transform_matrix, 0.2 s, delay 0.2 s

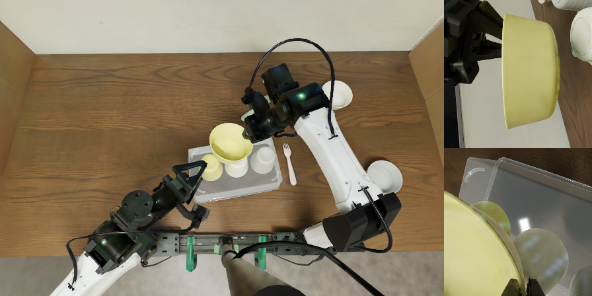R 294 -58 247, 2 48 -88, 42 -80 -43, 4. L 179 68 286, 65 -71 -25, -17 18 -97, 87. Camera 33 15 910, 32 0 -95, -1 -100 0
right matrix: 0.905 0.425 0.018 0.294 0.364 -0.797 0.481 -0.058 0.219 -0.429 -0.876 0.247; gripper: 0.004
left matrix: -0.738 -0.170 0.653 0.179 -0.675 0.185 -0.714 0.068 0.000 -0.968 -0.251 0.286; gripper: 0.087

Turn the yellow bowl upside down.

right matrix: 0.893 0.450 0.005 0.290 0.385 -0.769 0.510 -0.051 0.234 -0.454 -0.860 0.252; gripper: 0.000
left matrix: -0.738 -0.169 0.653 0.179 -0.675 0.184 -0.714 0.068 0.001 -0.968 -0.250 0.287
